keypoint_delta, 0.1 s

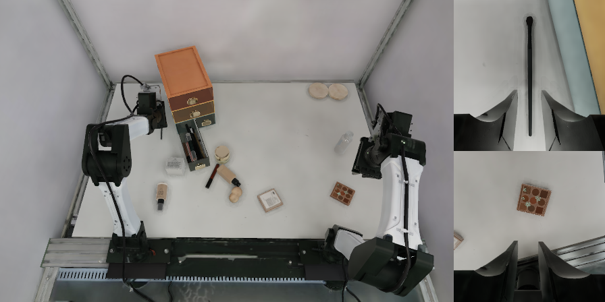R 389 744 369, 14 91 40, 94 0 -34, 23. L -286 897 677, -6 68 73, 100 0 9, 27. Camera 940, -1 86 51, 100 1 0

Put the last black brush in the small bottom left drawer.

R500500500504500498496500501 L500516503501507492501507492
